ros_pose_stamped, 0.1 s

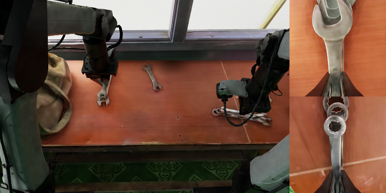R 246 -310 38, -1 0 -100, 97 -23 -1, 8. L 372 121 36, 7 0 -100, -10 -100 -1, 13. Camera -84 11 554, 60 -4 -80, -4 -100 2
right_pose: {position: {x: 0.2457, y: -0.3101, z: 0.0381}, orientation: {x: -0.783, y: -0.621, z: 0.005, w: 0.002}}
right_gripper: {position: 0.0083}
left_pose: {position: {x: 0.3721, y: 0.1205, z: 0.0357}, orientation: {x: -0.998, y: 0.049, z: -0.034, w: 0.002}}
left_gripper: {position: 0.0132}

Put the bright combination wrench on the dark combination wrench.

right_pose: {position: {x: 0.2448, y: -0.3085, z: 0.0369}, orientation: {x: -0.783, y: -0.622, z: 0.002, w: 0.008}}
right_gripper: {position: 0.0000}
left_pose: {position: {x: 0.3740, y: 0.1186, z: 0.0425}, orientation: {x: -0.998, y: 0.052, z: -0.044, w: -0.003}}
left_gripper: {position: 0.0000}
